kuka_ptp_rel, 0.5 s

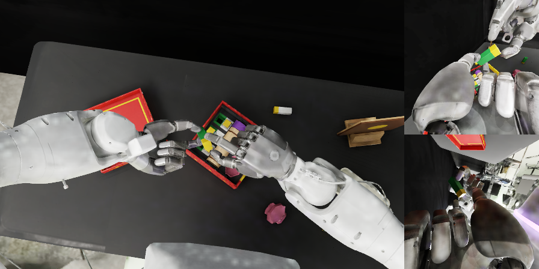R joints 66 -45 4 100 -117 -44 15, 381 46 289, 18 86 -48, -53 -33 -78, 36, tips -51 -72 197, -48 -118 197, -26 -77 96, -8 -80 90, 10 -87 79. L joints 136 -37 -75 110 95 6 -25, 405 79 261, 44 -90 6, -54 -32 -78, 15, tips -44 84 190, -43 107 192, -25 79 99, -6 81 93, 14 87 84. Camera 257 46 1030, 19 3 -98, 18 -98 0

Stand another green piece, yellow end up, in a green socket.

R: PTP_REL {A1 -0.38, A2 1.21, A3 0.10, A4 -0.95, A5 -0.61, A6 0.03, A7 -0.31}
R: GRIP(36.0)
L: GRIP(0.0)
